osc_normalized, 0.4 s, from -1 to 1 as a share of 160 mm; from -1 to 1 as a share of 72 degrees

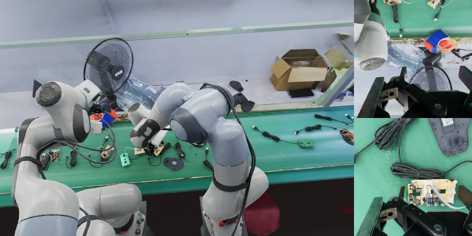R 352 68 9, -19 -24 -95, -85 52 4, 88. L 352 288 404, 47 1 -88, 1 100 1, 88. Camera -194 -30 1113, 56 -2 -82, -7 -100 -3

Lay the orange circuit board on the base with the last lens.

[0.000, 0.003, -0.006, 0.000, 0.000, 0.000, -0.08, 0.000, 0.000, 0.000, 0.000, 0.000, 0.000, -1.00]
